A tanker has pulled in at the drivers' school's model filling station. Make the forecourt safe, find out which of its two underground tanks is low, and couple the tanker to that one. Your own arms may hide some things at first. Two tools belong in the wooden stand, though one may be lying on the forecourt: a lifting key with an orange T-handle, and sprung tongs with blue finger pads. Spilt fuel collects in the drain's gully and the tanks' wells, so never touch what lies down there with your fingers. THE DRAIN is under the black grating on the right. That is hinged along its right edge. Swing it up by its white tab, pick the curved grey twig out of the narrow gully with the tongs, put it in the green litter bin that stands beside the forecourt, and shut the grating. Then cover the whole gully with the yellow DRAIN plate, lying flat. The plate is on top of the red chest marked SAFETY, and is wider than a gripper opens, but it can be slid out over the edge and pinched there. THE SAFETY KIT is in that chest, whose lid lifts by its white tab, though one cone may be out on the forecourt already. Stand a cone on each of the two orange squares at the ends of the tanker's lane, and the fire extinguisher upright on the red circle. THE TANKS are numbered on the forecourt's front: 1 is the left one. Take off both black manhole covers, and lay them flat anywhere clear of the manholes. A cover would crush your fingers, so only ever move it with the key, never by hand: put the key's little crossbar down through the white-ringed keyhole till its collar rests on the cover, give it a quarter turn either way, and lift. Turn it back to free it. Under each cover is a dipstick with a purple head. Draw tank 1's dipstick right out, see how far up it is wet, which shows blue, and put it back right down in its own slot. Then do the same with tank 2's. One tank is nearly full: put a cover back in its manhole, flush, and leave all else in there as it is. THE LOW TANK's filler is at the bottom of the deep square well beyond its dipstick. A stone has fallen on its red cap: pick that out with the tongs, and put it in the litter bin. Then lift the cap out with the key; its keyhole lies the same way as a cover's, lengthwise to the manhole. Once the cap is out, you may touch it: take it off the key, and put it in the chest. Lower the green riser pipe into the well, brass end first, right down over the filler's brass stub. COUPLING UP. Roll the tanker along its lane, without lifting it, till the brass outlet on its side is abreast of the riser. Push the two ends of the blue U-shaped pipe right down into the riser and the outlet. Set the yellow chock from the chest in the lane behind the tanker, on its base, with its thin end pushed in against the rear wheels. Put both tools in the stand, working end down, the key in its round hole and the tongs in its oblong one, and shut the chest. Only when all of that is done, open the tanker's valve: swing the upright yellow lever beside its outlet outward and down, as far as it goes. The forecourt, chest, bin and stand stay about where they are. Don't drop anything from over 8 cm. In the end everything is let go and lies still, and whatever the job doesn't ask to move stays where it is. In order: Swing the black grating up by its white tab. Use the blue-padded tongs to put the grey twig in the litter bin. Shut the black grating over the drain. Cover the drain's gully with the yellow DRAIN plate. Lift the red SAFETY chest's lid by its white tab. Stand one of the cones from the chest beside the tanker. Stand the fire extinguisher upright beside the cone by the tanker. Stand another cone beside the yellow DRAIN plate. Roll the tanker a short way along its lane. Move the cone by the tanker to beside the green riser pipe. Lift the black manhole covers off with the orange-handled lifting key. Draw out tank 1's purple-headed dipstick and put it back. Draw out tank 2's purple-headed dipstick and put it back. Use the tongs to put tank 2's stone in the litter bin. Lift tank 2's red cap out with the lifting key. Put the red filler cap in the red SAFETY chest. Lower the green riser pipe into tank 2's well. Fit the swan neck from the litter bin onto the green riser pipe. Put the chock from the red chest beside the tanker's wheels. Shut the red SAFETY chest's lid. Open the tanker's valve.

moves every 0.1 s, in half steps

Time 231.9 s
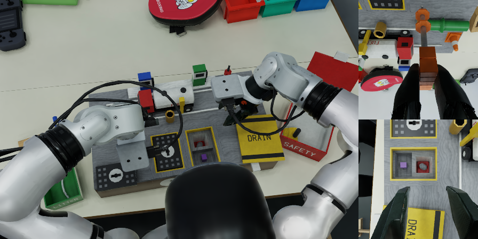C563 R519670340451587491481500598039e569624307 L468657330491588546402501478013e441609277

L416502508
L439504505
L439508505499500504490
L435510504
